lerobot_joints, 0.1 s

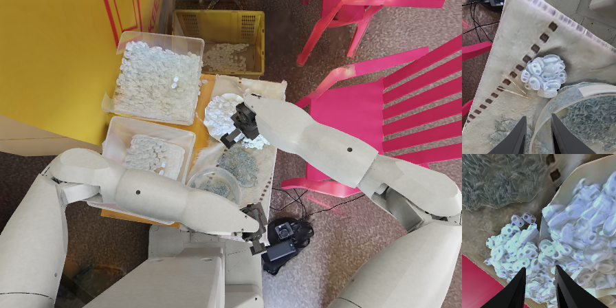R joints -61 -50 90 99 19 -11 72, 511 -188 77, -2 -1 -100, 76 65 -2, 27. L joints 56 10 -102 -113 -37 35 87, 219 -171 99, 1 -1 -100, -30 95 -1, 22. Camera 277 -122 959, 17 -1 -99, -3 -100 0
{"right_j1.pos": -61.5, "right_j2.pos": -49.8, "right_j3.pos": 89.9, "right_j4.pos": 99.4, "right_j5.pos": 19.0, "right_j6.pos": -11.5, "right_j7.pos": 72.4, "right_grip.pos": 30, "left_j1.pos": 56.3, "left_j2.pos": 10.2, "left_j3.pos": -102.2, "left_j4.pos": -112.9, "left_j5.pos": -37.3, "left_j6.pos": 35.2, "left_j7.pos": 87.3, "left_grip.pos": 25}

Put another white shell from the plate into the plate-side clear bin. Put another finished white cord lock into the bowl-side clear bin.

{"right_j1.pos": -60.4, "right_j2.pos": -48.8, "right_j3.pos": 90.3, "right_j4.pos": 98.3, "right_j5.pos": 19.9, "right_j6.pos": -11.2, "right_j7.pos": 70.2, "right_grip.pos": 30, "left_j1.pos": 49.8, "left_j2.pos": 9.2, "left_j3.pos": -103.4, "left_j4.pos": -107.3, "left_j5.pos": -41.7, "left_j6.pos": 36.0, "left_j7.pos": 84.8, "left_grip.pos": 25}
